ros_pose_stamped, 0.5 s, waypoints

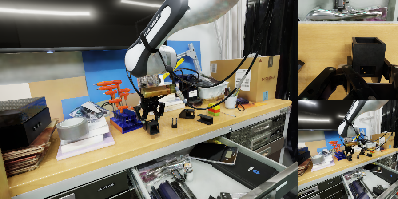R 654 167 398, -1 0 -100, -5 100 0, 45. Camera 98 374 652, 91 -34 -23, -36 -93 -7
pose: {position: {x: 0.6535, y: 0.1671, z: 0.3985}, orientation: {x: 0.024, y: -1.000, z: 0.001, w: 0.003}}
gripper: {position: 0.0448}

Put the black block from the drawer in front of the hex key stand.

pose: {position: {x: 0.6536, y: 0.1679, z: 0.3841}, orientation: {x: 0.025, y: -1.000, z: 0.000, w: 0.002}}
gripper: {position: 0.0043}
